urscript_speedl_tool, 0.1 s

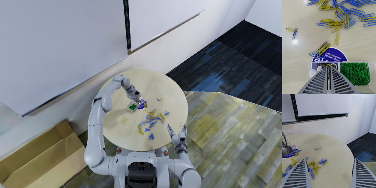R 276 1152 495, 3 34 94, 100 1 -4, 119. L -26 1258 776, 31 95 3, -58 22 -79, 5. Camera 1317, 0 83 56, 100 0 0

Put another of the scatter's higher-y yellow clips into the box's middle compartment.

speedl(in_tool([0.000, 0.000, 0.000, 0.00, 0.00, 0.00]), a=5) # right
rq_move(2) # right
speedl(in_tool([0.004, -0.002, 0.000, 0.00, 0.00, 0.00]), a=5) # left
rq_move(244) # left
